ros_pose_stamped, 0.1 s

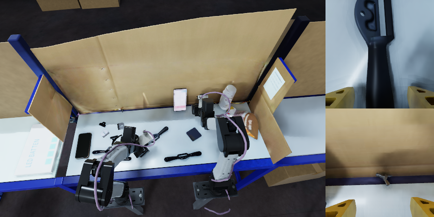R 465 -231 60, 84 0 -55, 1 -100 0, 50. L 253 121 17, 37 -39 -85, -83 -54 -11, 49. Camera -158 28 970, 57 -3 -82, -8 -100 -2
right_pose: {position: {x: 0.4653, y: -0.2314, z: 0.0596}, orientation: {x: -0.880, y: -0.004, z: -0.474, w: 0.001}}
right_gripper: {position: 0.0499}
left_pose: {position: {x: 0.2533, y: 0.1206, z: 0.0174}, orientation: {x: 0.837, y: -0.472, z: 0.264, w: 0.082}}
left_gripper: {position: 0.0488}

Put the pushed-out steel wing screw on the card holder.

right_pose: {position: {x: 0.4643, y: -0.2334, z: 0.0604}, orientation: {x: -0.880, y: 0.001, z: -0.476, w: 0.000}}
left_pose: {position: {x: 0.2471, y: 0.1228, z: 0.0221}, orientation: {x: 0.840, y: -0.472, z: 0.254, w: 0.083}}
left_gripper: {position: 0.0494}
